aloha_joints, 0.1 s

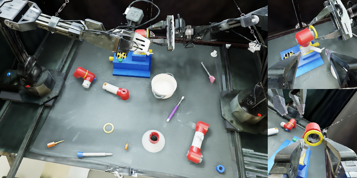R joints -50 18 28 -65 -70 9, 233 -19 203, -17 99 1, 86 14 50, 43. L joints -2 11 4 56 69 -93, 155 19 232, 77 -24 -59, -30 -95 0, 58. Camera -426 -59 777, 53 9 -84, 15 -99 -2
[-0.029, 0.190, 0.066, 0.981, 1.200, -1.618, 0.93, -0.873, 0.322, 0.494, -1.135, -1.229, 0.152, 0.69]

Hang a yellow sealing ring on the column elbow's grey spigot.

[-0.029, 0.190, 0.066, 0.981, 1.200, -1.619, 0.94, -0.872, 0.316, 0.492, -1.143, -1.220, 0.256, 0.64]
